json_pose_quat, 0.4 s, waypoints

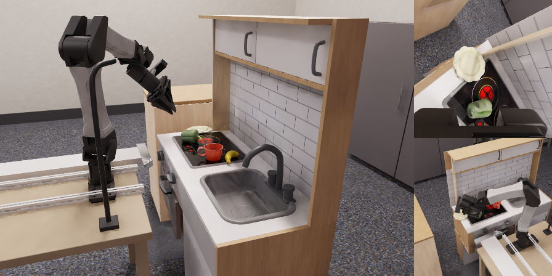R 253 189 169, 72 -3 -70, 58 -53 62, 15. Camera 27 -908 491, 29 89 -36, 95 -31 0
{"arm": {"position": [0.253, 0.189, 0.169], "rotation": [0.201, 0.810, 0.438, 0.334], "gripper": 0.015}}

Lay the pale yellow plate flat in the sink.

{"arm": {"position": [0.299, 0.253, 0.093], "rotation": [0.294, 0.694, 0.602, 0.262]}}
